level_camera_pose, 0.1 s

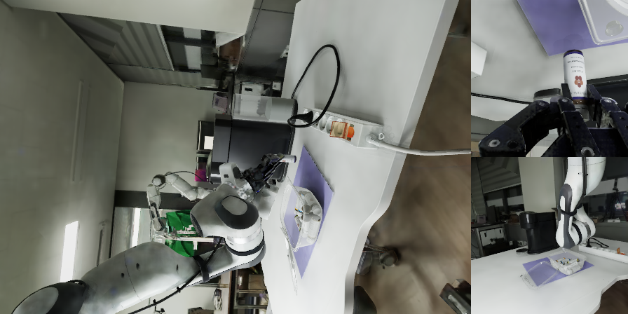R -668 226 473, -8 71 70, -99 2 -13, 22. Camera 310, -81 10 57, 13 99 0
R333556368492571570401502487022

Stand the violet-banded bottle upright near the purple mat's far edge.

R331558369492570571401500489000
